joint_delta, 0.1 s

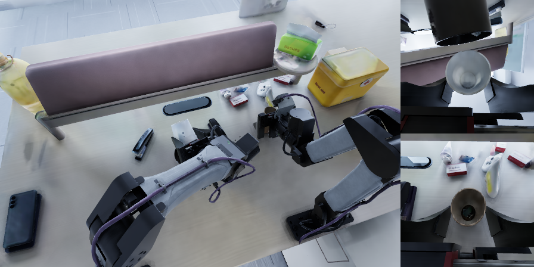R joints 1 95 18 55 -1 0, 371 -301 43, 93 3 -38, 3 -100 0, 86. L joints -65 116 91 -65 -58 102, 313 26 179, 76 36 -53, -32 93 18, 66. Camera -24 80 747, 50 -15 -85, -29 -96 0

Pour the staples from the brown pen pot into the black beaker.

R500500500500500500501 L468537459495345443494
